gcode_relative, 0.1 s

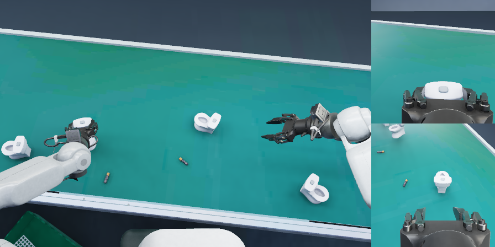R 512 -330 240, 27 58 -77, 91 -42 0, 58. L 600 344 128, 76 19 -62, 20 -98 -6, 70. Camera 62 -19 1262, 42 -3 -91, -2 -100 2

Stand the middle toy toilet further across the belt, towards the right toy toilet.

T1 G91 G1 X0.0 Y0.0 Z0.0 A0.0 B0.0 C0.0 S58.4
T2 G91 G1 X18.9 Y-51.0 Z-2.0 A-0.5 B0.0 C-5.3 S29.0
